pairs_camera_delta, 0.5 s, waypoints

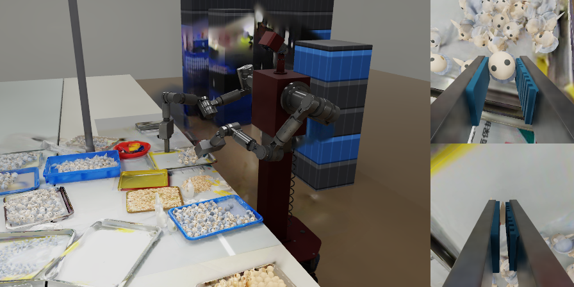R -270 36 2156, -1 97 26, 16 -25 96, 5. L -74 64 2108, -38 41 83, 85 -20 49, 22. Camera 839, 0 -94 -34

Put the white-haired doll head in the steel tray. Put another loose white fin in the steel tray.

R: position x=-2 y=+28 z=+11 rotation rx=-0.8 ry=-5.3 rz=-1.8 grip=-3 | L: position x=-1 y=+12 z=+5 rotation rx=+1.4 ry=-1.8 rz=-1.8 grip=-10
